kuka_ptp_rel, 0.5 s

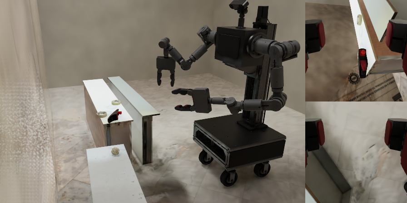R joints 137 -82 112 91 -35 -134 -104, 319 -724 615, -12 -22 -97, -84 54 -3, 106. L joints -80 -86 148 -86 64 -3 29, 489 -150 664, 46 -86 -20, -12 17 -98, 106. Torso joints 395. Base. Camera 1360 1596 1357, -34 -88 -34, -93 36 0

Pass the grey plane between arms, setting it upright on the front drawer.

SET_base({forward 24.1, left 8.8, turn_left 0.65})
